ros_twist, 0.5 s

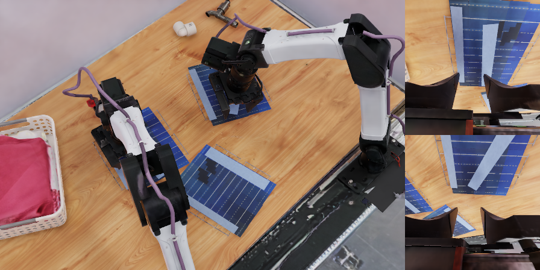R 329 -132 68, 25 -5 -97, -36 -93 -5, 61. L 420 155 41, 29 -4 -96, -14 -99 0, 65. Camera -190 460 1186, 39 -36 -85, -68 -74 0

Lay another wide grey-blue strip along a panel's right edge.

right_twist: {linear: {x: 0.077, y: -0.076, z: -0.008}, angular: {x: -0.01, y: 0.03, z: -0.47}}
right_gripper: {position: 0.062}
left_twist: {linear: {x: -0.004, y: -0.038, z: -0.002}, angular: {x: 0.00, y: -0.03, z: 0.05}}
left_gripper: {position: 0.064}
